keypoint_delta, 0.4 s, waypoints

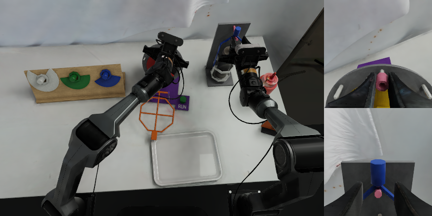R 260 597 528, -4 3 100, 100 0 4, 34. L 18 659 540, 11 53 84, 94 22 -26, 13. Camera 871, -1 91 42, 100 1 0

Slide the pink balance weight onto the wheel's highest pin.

R499499500506501500497501499 L499500502495498501508501498
